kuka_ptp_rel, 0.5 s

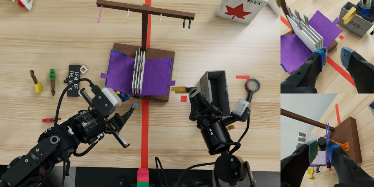R joints -27 15 -3 100 71 11 -10, 285 -125 159, 91 33 -25, -6 -51 -86, 12. L joints 1 -48 40 112 -39 -6 17, 254 32 178, 54 -70 -48, -76 -65 10, 21. Camera 132 7 822, 22 0 -98, 1 -100 0

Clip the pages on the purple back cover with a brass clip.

R: PTP_REL {A1 1.37, A2 -2.96, A3 -0.23, A4 -3.07, A5 -2.43, A6 1.42, A7 1.19}
R: GRIP(0.0)
L: PTP_REL {A1 -9.63, A2 14.95, A3 0.58, A4 2.61, A5 6.93, A6 32.66, A7 29.99}
L: GRIP(22.1)
